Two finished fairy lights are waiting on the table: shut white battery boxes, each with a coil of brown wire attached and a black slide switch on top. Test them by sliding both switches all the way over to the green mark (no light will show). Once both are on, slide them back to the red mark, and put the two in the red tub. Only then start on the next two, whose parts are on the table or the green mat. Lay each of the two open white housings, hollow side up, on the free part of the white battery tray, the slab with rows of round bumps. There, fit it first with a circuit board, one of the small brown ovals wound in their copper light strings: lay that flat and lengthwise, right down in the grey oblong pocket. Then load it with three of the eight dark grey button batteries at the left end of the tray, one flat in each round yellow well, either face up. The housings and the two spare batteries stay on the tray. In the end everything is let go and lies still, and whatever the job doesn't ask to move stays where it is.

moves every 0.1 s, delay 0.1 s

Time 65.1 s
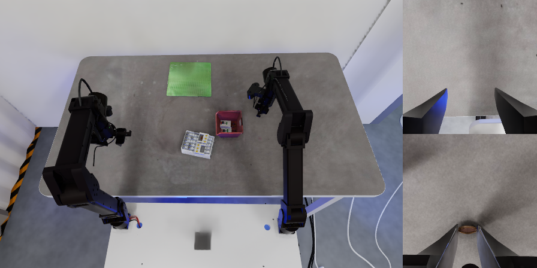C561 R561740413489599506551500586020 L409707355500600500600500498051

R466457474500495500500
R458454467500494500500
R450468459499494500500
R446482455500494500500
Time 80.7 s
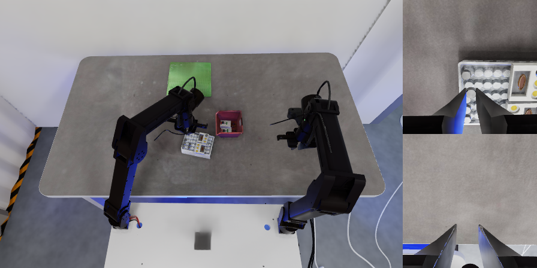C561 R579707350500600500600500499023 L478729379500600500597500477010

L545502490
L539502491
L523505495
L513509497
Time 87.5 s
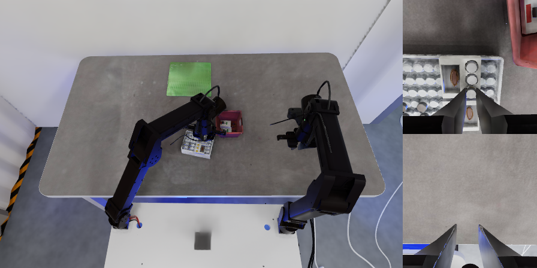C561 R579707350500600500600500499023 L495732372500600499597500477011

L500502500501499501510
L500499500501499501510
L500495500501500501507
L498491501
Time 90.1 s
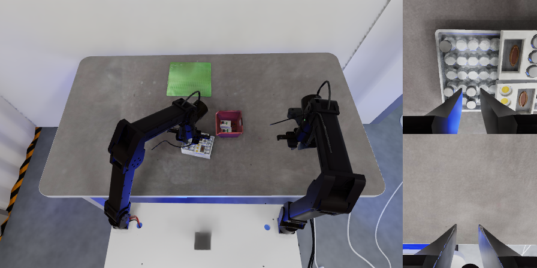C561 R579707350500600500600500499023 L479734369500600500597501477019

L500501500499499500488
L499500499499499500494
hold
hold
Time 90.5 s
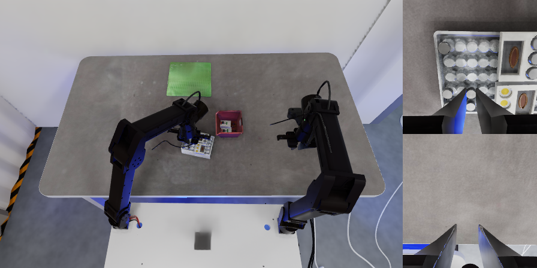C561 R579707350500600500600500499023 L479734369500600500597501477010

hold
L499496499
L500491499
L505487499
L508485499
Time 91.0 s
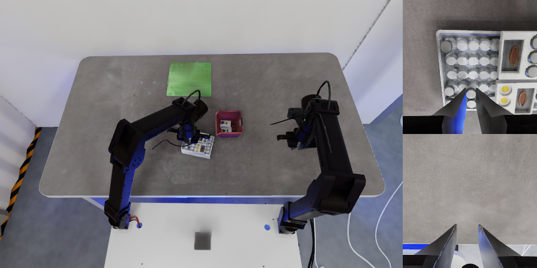C561 R579707350500600500600500499023 L479733369499600500597501477010

L519491497
L526498496499499500500
L522507495
L512510496
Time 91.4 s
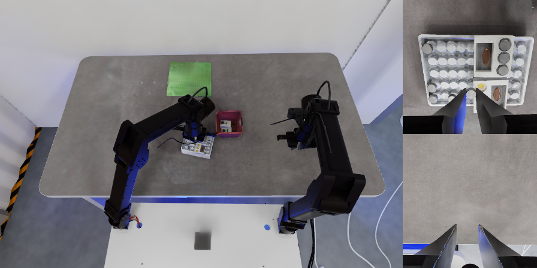C561 R579707350500600500600500499023 L486729369500600501597500477010

L504507499
L502504500
L502502500
L502502500
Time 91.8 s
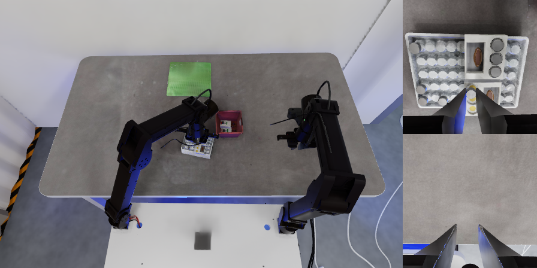C561 R579707350500600500600500499023 L488731368499600500598501478010

L502502500
L501502500
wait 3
L501503500
L501505500
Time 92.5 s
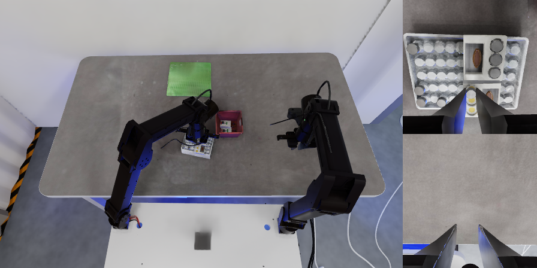C561 R579707350500600500600500499023 L488731368499600500598500478011

L501505500
L500505500
L500501500500500500510
L500499499500500500510
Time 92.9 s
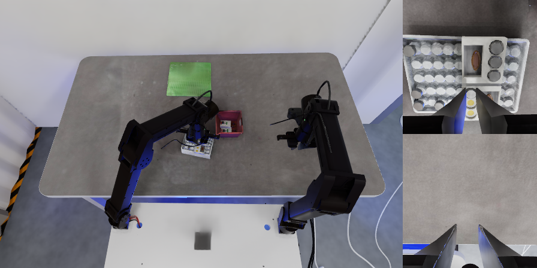C561 R579707350500600500600500499023 L488733368500600500598500478011

L499495499500500501507
L498491500
L489491501
L480494502
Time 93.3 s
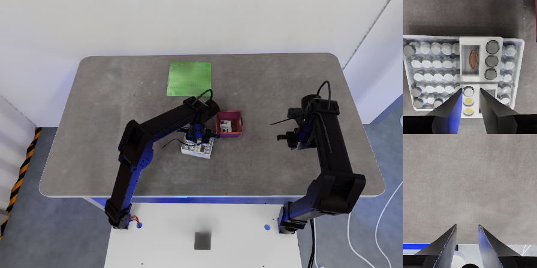C561 R579707350500600500600500499023 L489731368500600500598500478019

L467497504
L461499506
L468500506501502500500
L478499505501503499500
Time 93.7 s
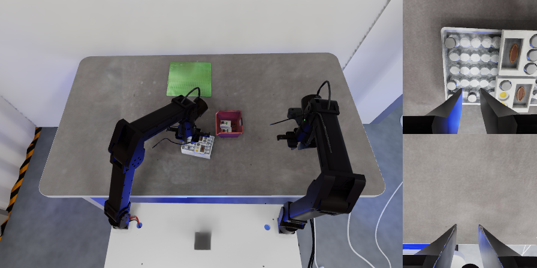C561 R579707350500600500600500499023 L477731369499600498598501480019

L490498503501503499500
L496498501
L500498500
L500498500
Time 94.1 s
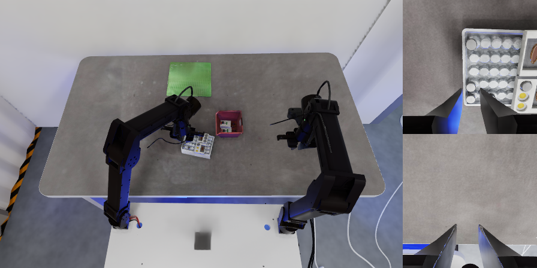C561 R579707350500600500600500499023 L473731370499600499598501478019

L500497500
L500497500
hold
hold
hold
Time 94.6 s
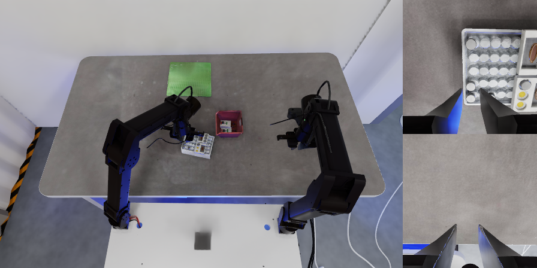C561 R579707350500600500600500499023 L473731371499600499597500477019

L500504500
L500509500
L500510500
L501510501
L501509501
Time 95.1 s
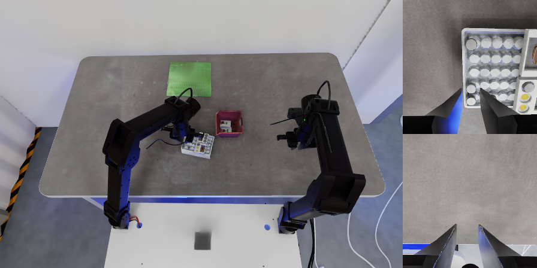C561 R579707350500600500600500499023 L473733370500600500597500477019

L500509501
L500504500500500501489
L500501500500500501489
L500500500500500500493
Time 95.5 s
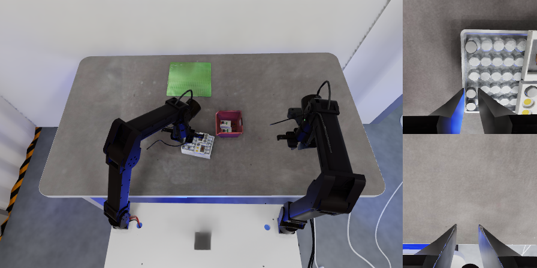C561 R579707350500600500600500499023 L473735370500600500597500477013

hold
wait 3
L500495501
L500490501
L507486497
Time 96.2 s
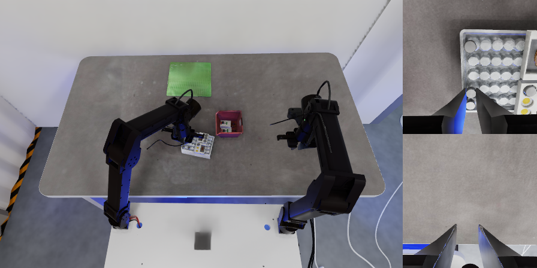C561 R579707350500600500600500499023 L473734371500600500597500477011

L513484493
L528490487500499501500
L538496483
L531506485
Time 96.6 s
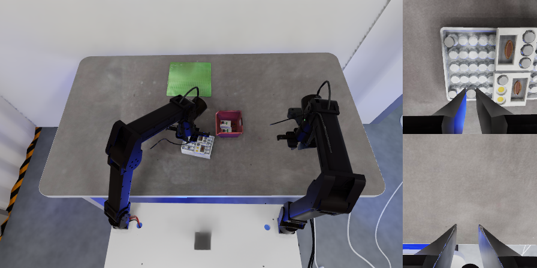C561 R579707350500600500600500499023 L481729368501600501597500476011

L517511491499497502500
L505508498499497501500
L501504501
hold
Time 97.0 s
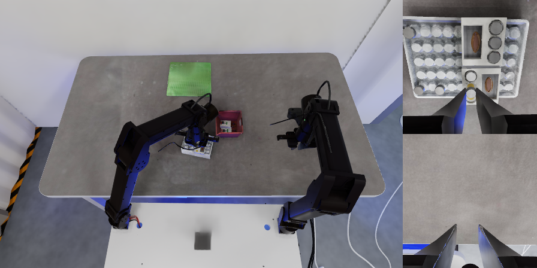C561 R579707350500600500600500499023 L487731364500600499597500478011

hold
hold
hold
hold
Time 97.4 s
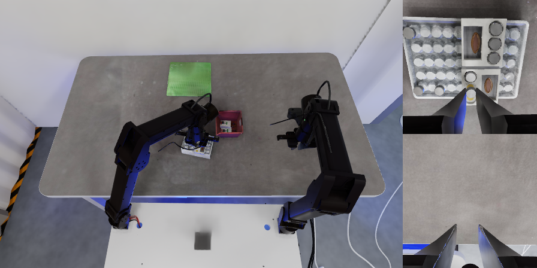C561 R579707350500600500600500499023 L487731364500600499598500478011

hold
L500503501
L499505501
L499506501
L499505500
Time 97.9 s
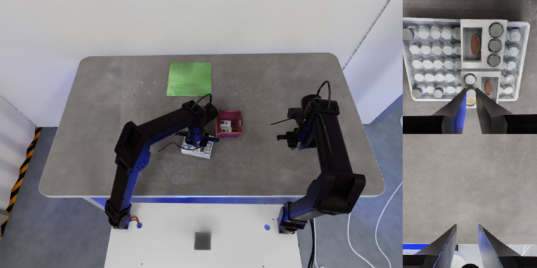C561 R579707350500600500600500499023 L488732365500600499598500478011

L499502500500500500510
L499499500500500500510
L499495500500500501507
L498491500
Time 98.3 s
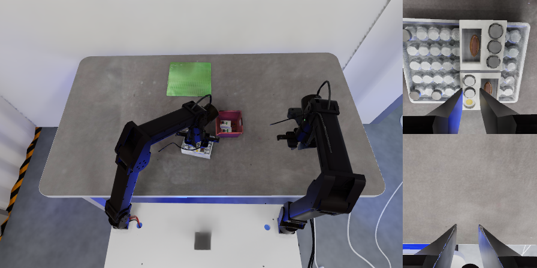C561 R579707350500600500600500499023 L488733365500600499598500478019

L487492500
L476496499
L473499501
L477500503501502500500
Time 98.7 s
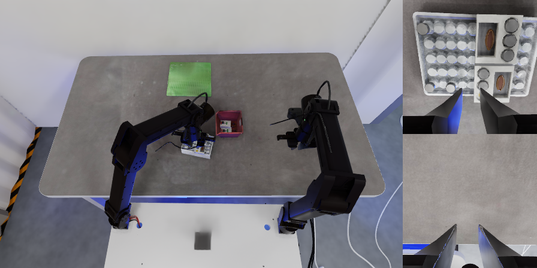C561 R579707350500600500600500499023 L483731364499600498598501479019

L487500502
L495498501
L499498501
L499498500
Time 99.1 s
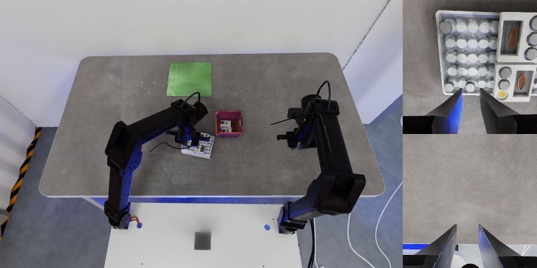C561 R579707350500600500600500499023 L478731365499600499598501478019

L499498500
L499498500
hold
hold
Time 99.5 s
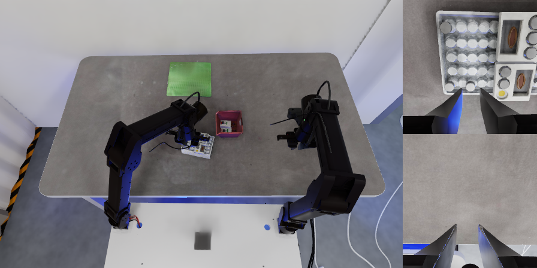C561 R579707350500600500600500499023 L478731365499600499597501478019

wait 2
L500504500
L500508500
L500510500
L501510501
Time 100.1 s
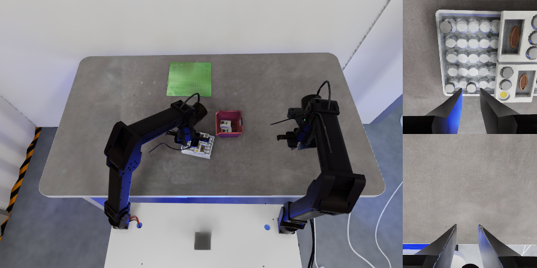C561 R579707350500600500600500499023 L478732365499600500597501478019

L501509501
L500508500
L500504500500500500489
L500501500500500500489
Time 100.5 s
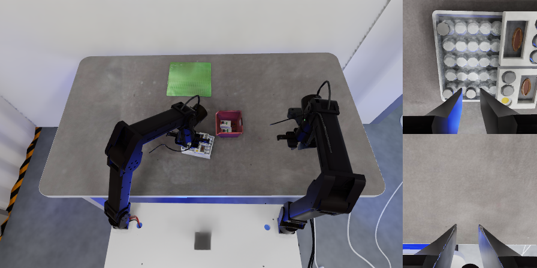C561 R579707350500600500600500499023 L478735365499600500597500477017

L500500500500500500493
hold
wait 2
L500495500
L500490500
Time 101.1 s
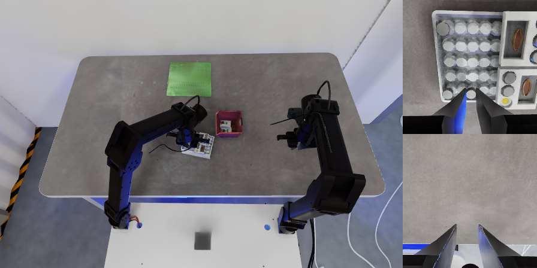C561 R579707350500600500600500499023 L478735365500600500597500477010

L503486498
L507485496
L517491491
L524497488
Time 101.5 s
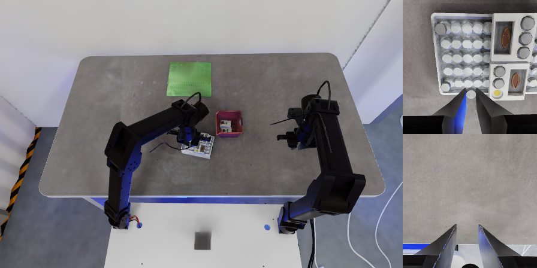C561 R579707350500600500600500499023 L480730365500600501597500477010

L519505489
L510510493
L503508498
L502505500
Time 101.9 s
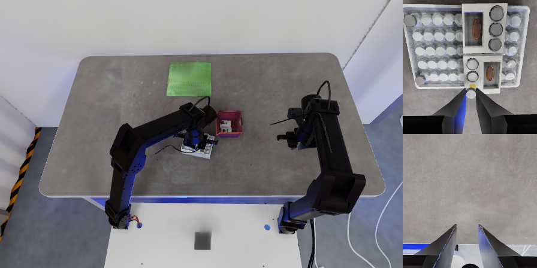C561 R579707350500600500600500499023 L486730361500600500597500476011

L501502500
L501502500
L500502500
L500502500
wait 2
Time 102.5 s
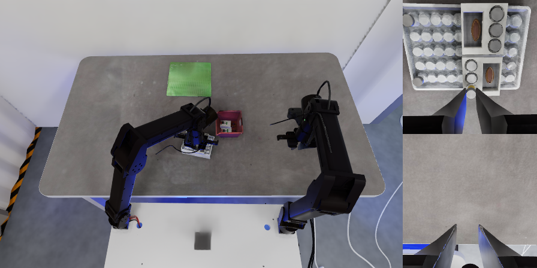C561 R579707350500600500600500499023 L486731361500600500597500477010

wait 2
L500503500
L501505500
L500506500
L500505500
L500501500500499500510
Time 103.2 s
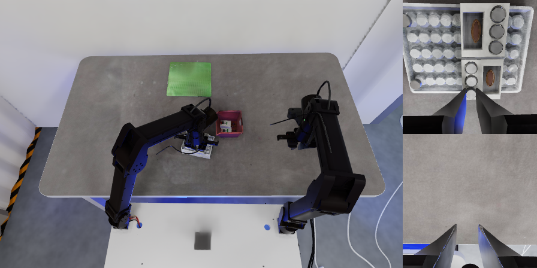C561 R579707350500600500600500499023 L487733361499600500597501477011

L500499500500499500510
L500495500499500500508
L500490499
L500482500499500500540
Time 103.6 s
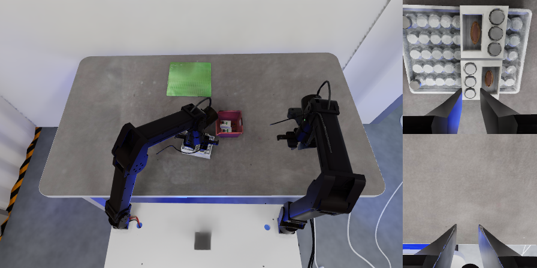C561 R579707350500600500600500499023 L487732362500600500598500478019

L500476501499500501540
L502476505499500500528
L502480507499501501509
L499491504
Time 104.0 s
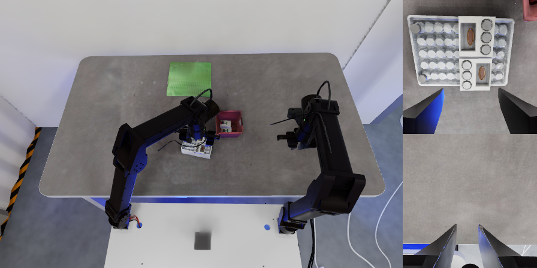C561 R579707350500600500600500499023 L489723364500600501598500478059

L497497500
L497501498
hold
hold
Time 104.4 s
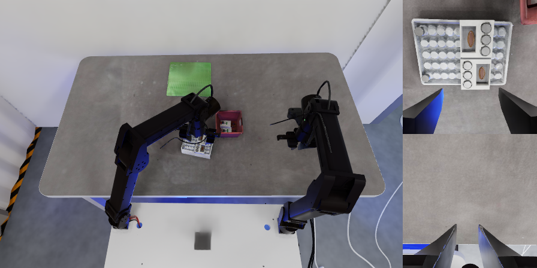C561 R579707350500600500600500499023 L488722364499600500598501478059

hold
hold
hold
hold
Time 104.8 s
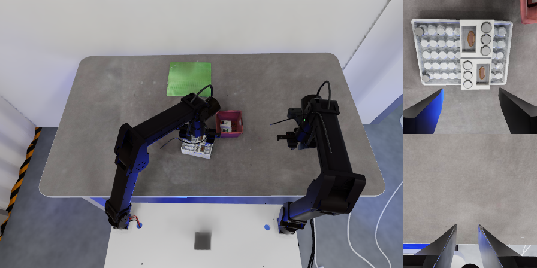C561 R579707350500600500600500499023 L488722364499600500597501477059

hold
hold
hold
hold
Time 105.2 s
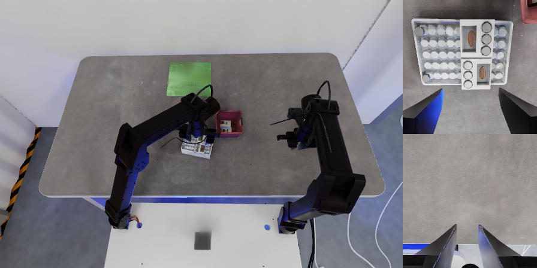C561 R579707350500600500600500499023 L488722364499600500597501477059

hold
hold
hold
hold
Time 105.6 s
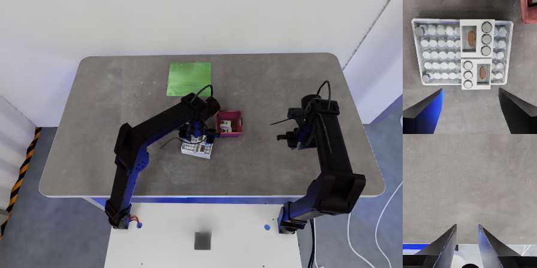C561 R579707350500600500600500499023 L488722364499600500597501477059

done
